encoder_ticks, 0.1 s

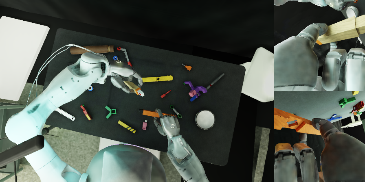R joints -14 -51 69 131 -136 -2 -19, 318 -102 121, 32 49 -81, -95 10 -31, 23, tips -47 -81 197, -46 -112 198, -27 -79 96, -7 -82 91, 12 -87 82. L joints 115 -42 -21 83 -42 37 20, 423 26 360, -64 -54 -55, 76 -58 -31, 15, tips -46 84 191, -49 112 194, -26 78 96, -7 82 92, 11 86 82. Camera 381 10 1287, 4 1 -100, 16 -99 0
1894,1463,2834,3540,502,2024,1837,23,-47,-81,197,-46,-112,198,-27,-79,96,-7,-82,91,12,-87,82,3353,1568,1813,2994,1571,2466,2271,15,-46,84,191,-49,112,194,-26,78,96,-7,82,92,11,86,82

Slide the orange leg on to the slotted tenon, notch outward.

1896,1446,2835,3544,499,1997,1876,0,-48,-81,197,-46,-112,198,-27,-79,96,-7,-82,91,12,-87,82,3357,1564,1812,2991,1565,2482,2282,0,-46,83,192,-49,112,194,-26,78,97,-7,82,92,11,86,82
